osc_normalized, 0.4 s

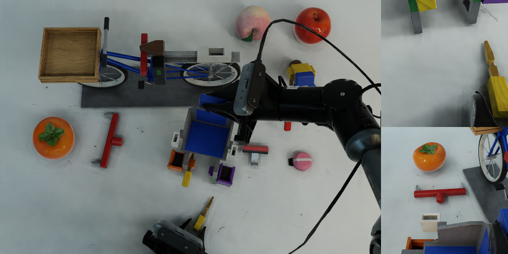R 418 -38 180, 19 87 -45, 98 -22 0, 14. L 221 -13 14, 74 -37 -57, -45 -89 0, 25. Camera 96 -8 934, 34 1 -94, 2 -100 0

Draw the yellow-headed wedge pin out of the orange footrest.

[0.000, 0.000, 0.000, 0.000, 0.000, 0.000, 1.00, 0.056, 0.089, 0.239, -0.088, -0.079, 0.149, 0.48]
